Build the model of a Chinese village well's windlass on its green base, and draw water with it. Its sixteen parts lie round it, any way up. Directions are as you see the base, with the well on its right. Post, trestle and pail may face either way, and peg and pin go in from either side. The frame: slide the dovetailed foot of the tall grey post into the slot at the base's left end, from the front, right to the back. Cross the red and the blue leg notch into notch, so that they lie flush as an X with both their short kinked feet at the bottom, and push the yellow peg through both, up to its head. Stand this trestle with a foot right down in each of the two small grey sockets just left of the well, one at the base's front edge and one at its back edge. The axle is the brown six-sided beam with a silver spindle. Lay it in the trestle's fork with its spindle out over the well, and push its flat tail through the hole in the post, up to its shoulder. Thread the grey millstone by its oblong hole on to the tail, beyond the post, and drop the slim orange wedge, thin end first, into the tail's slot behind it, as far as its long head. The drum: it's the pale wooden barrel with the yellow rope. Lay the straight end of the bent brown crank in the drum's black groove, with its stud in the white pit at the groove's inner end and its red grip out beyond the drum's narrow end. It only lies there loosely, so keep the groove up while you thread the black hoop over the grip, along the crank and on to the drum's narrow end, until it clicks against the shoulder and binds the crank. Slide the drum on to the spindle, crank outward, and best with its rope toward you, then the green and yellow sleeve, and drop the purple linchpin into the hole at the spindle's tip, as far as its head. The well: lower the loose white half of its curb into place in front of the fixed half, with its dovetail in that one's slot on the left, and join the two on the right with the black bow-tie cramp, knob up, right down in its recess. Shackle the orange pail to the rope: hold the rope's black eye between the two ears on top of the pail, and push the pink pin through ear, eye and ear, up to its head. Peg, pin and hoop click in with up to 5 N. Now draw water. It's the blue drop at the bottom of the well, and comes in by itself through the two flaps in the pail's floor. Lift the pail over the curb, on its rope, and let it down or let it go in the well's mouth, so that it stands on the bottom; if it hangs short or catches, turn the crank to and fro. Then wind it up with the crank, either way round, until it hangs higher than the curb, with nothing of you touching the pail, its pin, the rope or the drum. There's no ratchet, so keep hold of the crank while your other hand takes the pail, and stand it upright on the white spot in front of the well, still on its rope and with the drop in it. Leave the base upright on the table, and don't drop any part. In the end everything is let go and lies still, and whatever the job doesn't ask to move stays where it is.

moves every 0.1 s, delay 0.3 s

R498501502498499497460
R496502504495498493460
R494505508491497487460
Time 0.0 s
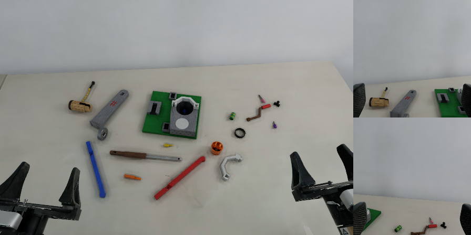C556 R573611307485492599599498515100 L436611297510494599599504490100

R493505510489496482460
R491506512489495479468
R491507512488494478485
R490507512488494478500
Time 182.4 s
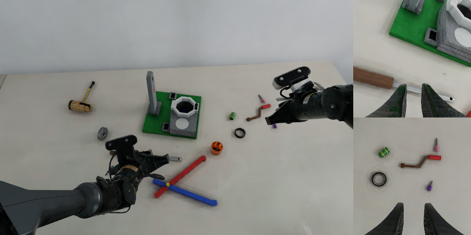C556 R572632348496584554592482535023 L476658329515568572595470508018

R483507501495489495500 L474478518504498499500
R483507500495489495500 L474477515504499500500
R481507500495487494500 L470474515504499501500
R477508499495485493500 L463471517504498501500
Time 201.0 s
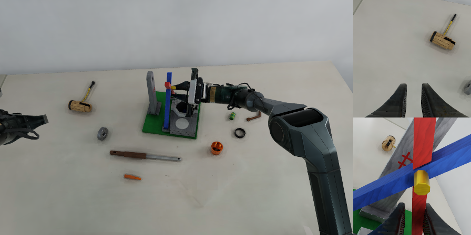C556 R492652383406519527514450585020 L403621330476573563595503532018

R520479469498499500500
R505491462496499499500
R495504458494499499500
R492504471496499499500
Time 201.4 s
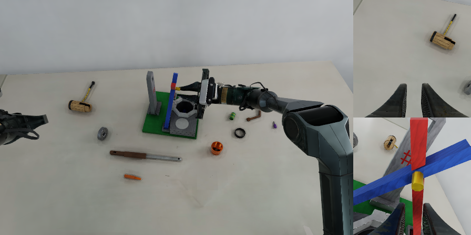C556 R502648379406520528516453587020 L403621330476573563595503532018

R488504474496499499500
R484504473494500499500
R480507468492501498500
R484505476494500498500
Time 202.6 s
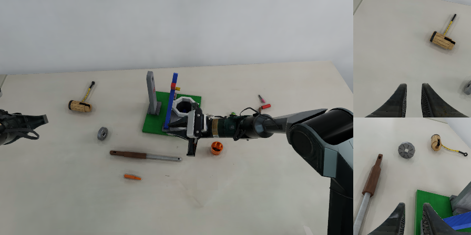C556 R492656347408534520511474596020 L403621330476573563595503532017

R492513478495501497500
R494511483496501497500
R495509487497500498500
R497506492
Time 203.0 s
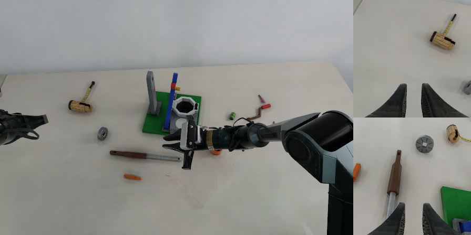C556 R489662338410540517510482598020 L403621330476573563595503532017

R497506495
R497509496
R497511495500500498500
R497511494
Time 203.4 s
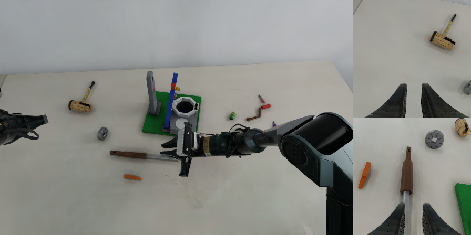C556 R487664334411542516511485598020 L403621330476573563595503532017

R498510495
R498511495499500499500
R499509496
R499506497
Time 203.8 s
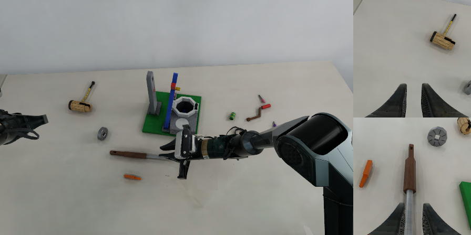C556 R486667332411543516511485598020 L403621330476573563595503532017

R499503498
R499501498
R500501498
hold
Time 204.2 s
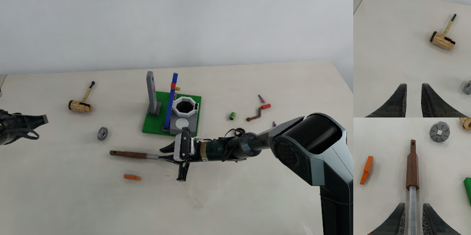C556 R486669332411544516511486598020 L403621330476573563595503532017

hold
R493506501
R487510502
R488508503
R487505506
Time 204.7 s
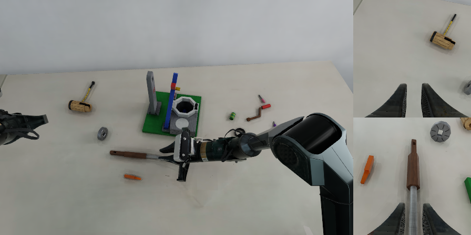C556 R486669332412544516511486598020 L403621330476573563595503532017

R487504508
R487504507
R491502506
R493501506
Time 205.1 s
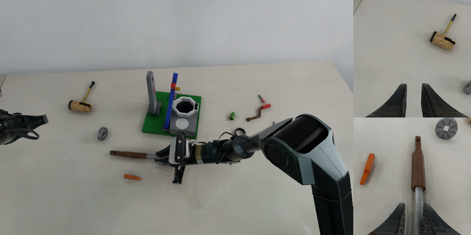C556 R482673331411544515510487599020 L403621330476573563595503532017

R493501506
R492502506
R491502506
R491502506
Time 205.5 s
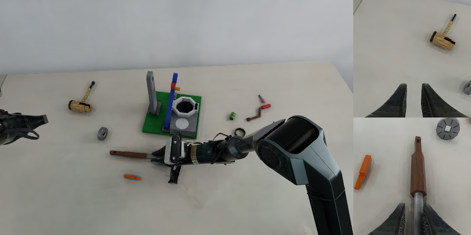C556 R479674332411544515510487599020 L403621330476573563595503532017

R494501505
R496499505
R498498504
R498498504
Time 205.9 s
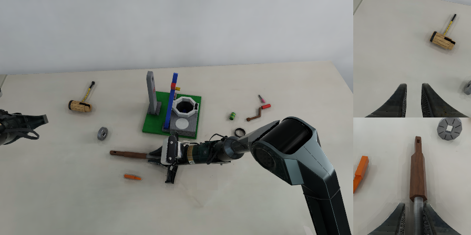C556 R477676332411544515510486599020 L403621330476573563595503532017

R499498504
R499498504
R499498504
R499498503
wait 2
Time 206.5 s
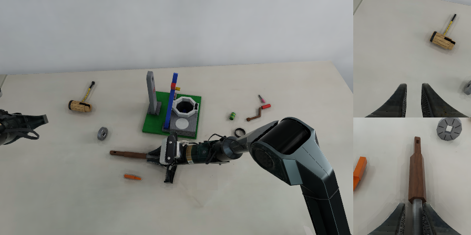C556 R476676333412544515510486598020 L403621330476573563595503532017

hold
hold
R500500500500500499480
R500500500500500499480
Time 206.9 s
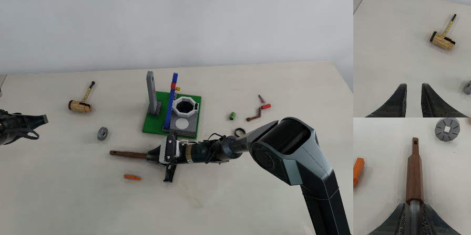C556 R476675333412544516510486598020 L403621330476573563595503532017

R500500499500500499491
R500500499500500500491
R500500499500500500491
hold
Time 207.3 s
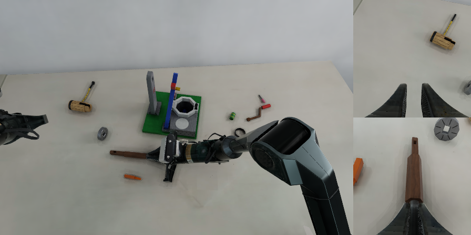C556 R476675333412544516511486598010 L403621330476573563595503532017

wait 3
R500490500
R500481500
R501467507502502500491
R502457513504503501491
R505450523507506501491
R507446531510509501491
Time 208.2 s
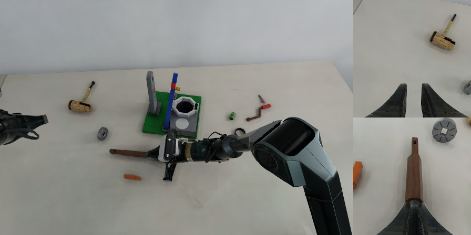C556 R476672334412545517512486598010 L403621330476573563595503532017

R510443539513511501491
R513441544515513501491
R517440547515515501491
R519440547515516501491
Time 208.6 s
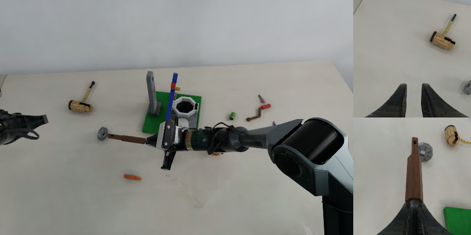C556 R477656342414543528518475595010 L403621330476573563595503532017

R523440546515517501491
R526439544515517501491
R529438540513517500491
R531436536512516500491
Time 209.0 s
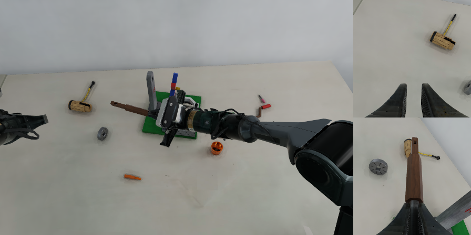C556 R480640354419538545532463587010 L403621330476573563595503532017

R534436532511516501491
R537436529510517501491
R543440527507518501491
R547444526504519500491
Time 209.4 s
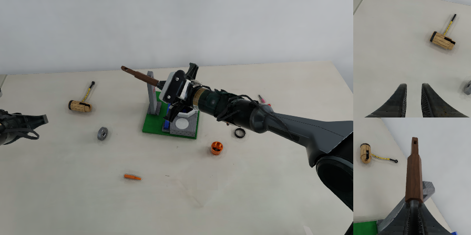C556 R489620368431530566548450573010 L403621330476573563595503532017

R548457523499517501491
R547468520495516501491
R540478516494513502491
R536489514490509502491
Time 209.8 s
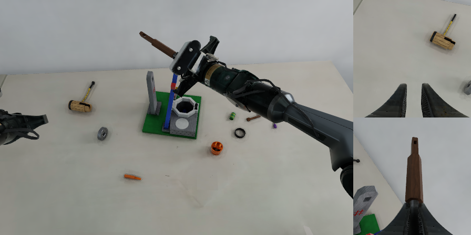C556 R501605375444527578559447561010 L403621330476573563595503532017

R532497512487506504491
R524504509484500506491
R516508506483496507491
R506512503484489506491
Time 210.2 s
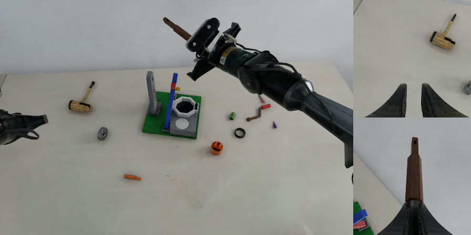C556 R514601381456538582568455558010 L403621330476573563595503532017

R499515500486485506491
R494515497489481505491
R493514496492479504491
R494515494494478502491
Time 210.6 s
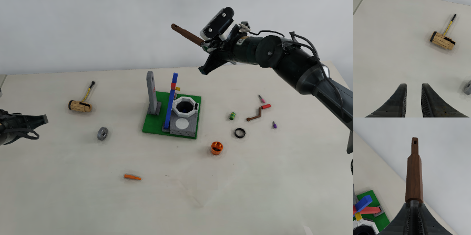C556 R518604382449549571566470569010 L403621330476573563595503532017

R496516493496477501491
R498517491497476501491
R500518490498476501491
R501520490500477503491
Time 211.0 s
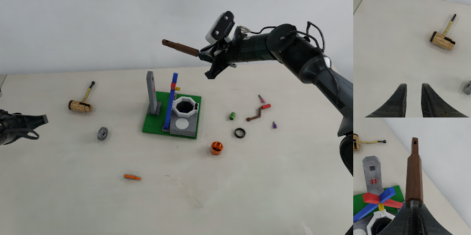C556 R515610379431554548546482587010 L403621330476573563595503532017

R502522490501479504491
R502515494501486504491
R501514499501493503491
R501513501501497502491
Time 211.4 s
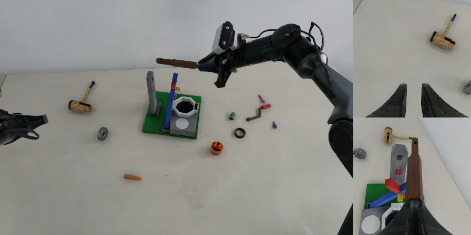C556 R515617375421554529524485596010 L403621330476573563595503532017

R501514502
R502515503501499501491
R502514504
R501512505
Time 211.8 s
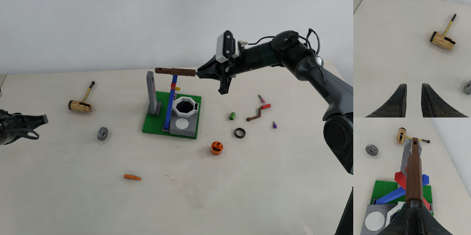C556 R514622373417552521515485598010 L403621330476573563595503532017

R500511505
R500511505
R500511504
R500510504
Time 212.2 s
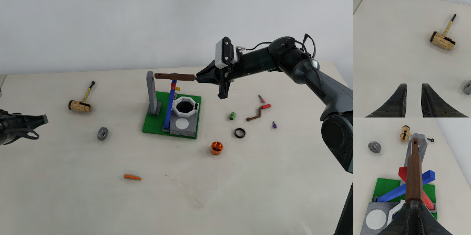C556 R514625373417552519513484598010 L403621330476573563595503532017

R500507503
R500505503
R500503503
R500503503
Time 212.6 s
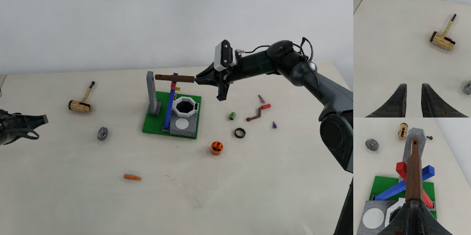C556 R514628373417552520514484598010 L403621330476573563595503532017

R501503503
R501503503
R501502503
R501502502
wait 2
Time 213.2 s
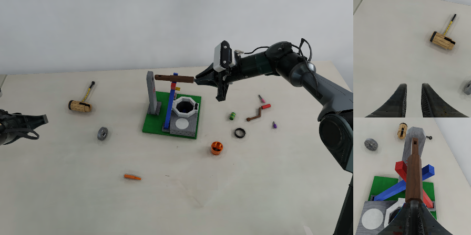C556 R513629374417551521515484598010 L403621330476573563595503532017

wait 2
R500502500
R499504500
R499505500
R499505501499500501491
R499505501
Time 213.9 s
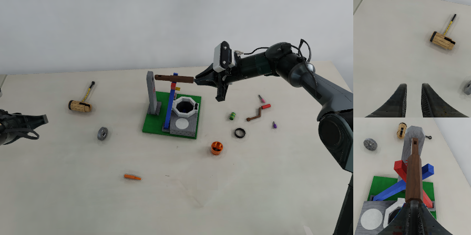C556 R513629374417551521515484598010 L403621330476573563595503532017

R499505501
R499503500
hold
hold
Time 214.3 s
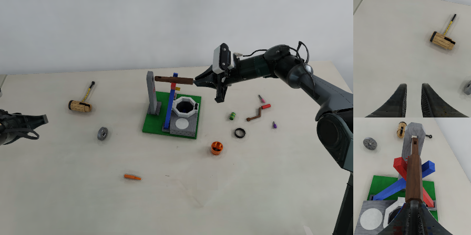C556 R513631374416551521515485598010 L403621330476573563595503532017

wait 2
R497500500
R494500499500499500491
R494499500
R493499500
R493498501
R493498501
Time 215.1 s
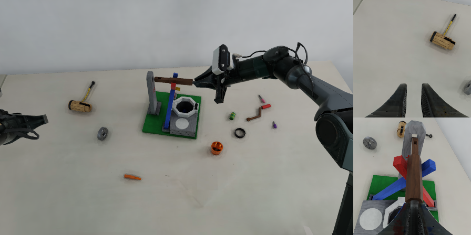C556 R513632374416551521515485598010 L403621330476573563595503532017

R491498501
R490498501
R491498501
R491498501
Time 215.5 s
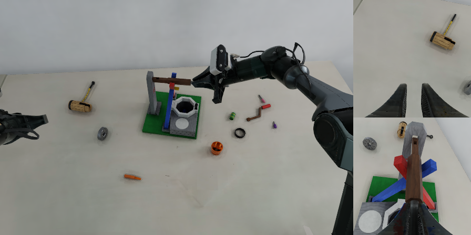C556 R511632375416551520515485598010 L403621330476573563595503532017

R489499501
R491499501
R490499501
R490499501
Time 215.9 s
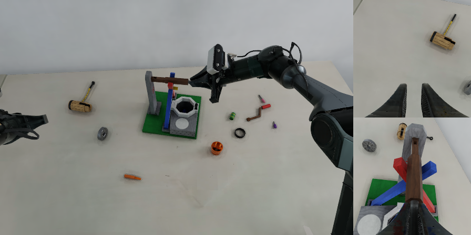C556 R509632375416551520515485598010 L403621330476573563595503532017

R491499501
R494499500
R497499500
R498499500
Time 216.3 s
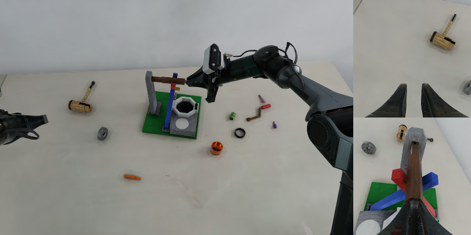C556 R507632375416550520515485598010 L403621330476573563595503532017

R498499500
R498499500
R498499499
hold
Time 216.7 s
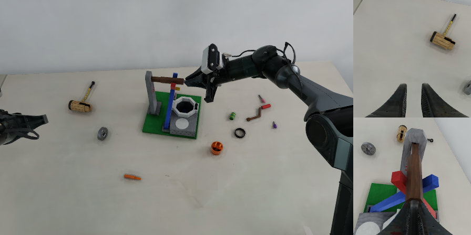C556 R506632375416550520515485598010 L403621330476573563595503532017

hold
hold
R500501500500500501491
R500503501500500503491
